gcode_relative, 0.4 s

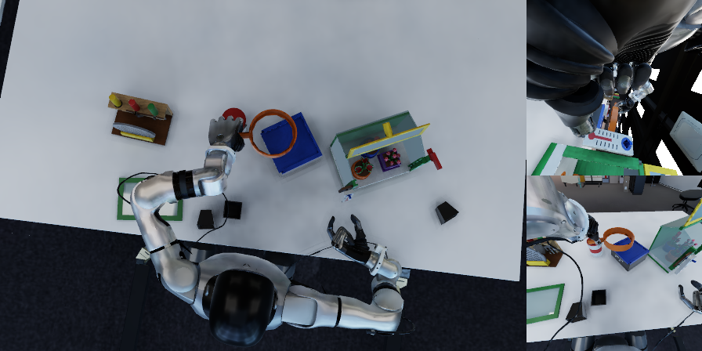R 219 -208 62, 95 29 7, 29 -96 3, 39, tips -14 -71 135, -14 -123 132, 0 -81 80, 14 -82 76, 29 -85 72. L 364 80 113, 11 -33 -94, 96 28 2, 14, tips -5 79 131, -8 106 130, -1 80 80, 14 84 74, 31 84 74. Camera 85 -33 1461, 14 3 -99, 20 -98 0

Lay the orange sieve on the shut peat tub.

T1 G91 G1 X0.0 Y0.0 Z0.0 A0.0 B0.0 C0.0 S40.4
T2 G91 G1 X0.9 Y-34.9 Z-13.6 A0.5 B1.0 C-3.3 S0.0
